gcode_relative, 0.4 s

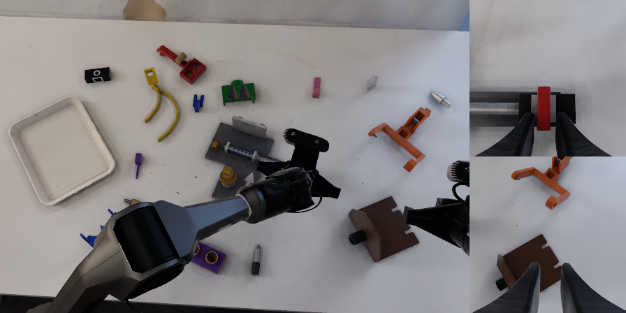R 226 -316 246, 60 -8 -80, -11 -99 1, 16. L 354 -116 44, 48 -16 -86, -32 -95 0, 17. Camera -1 -14 873, 43 4 -90, 6 -100 -2

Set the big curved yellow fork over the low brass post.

T1 G91 G1 X0.0 Y0.0 Z0.0 A0.0 B0.0 C0.0 S14.7
T2 G91 G1 X13.3 Y23.7 Z26.0 A-0.1 B-1.4 C3.9 S16.8
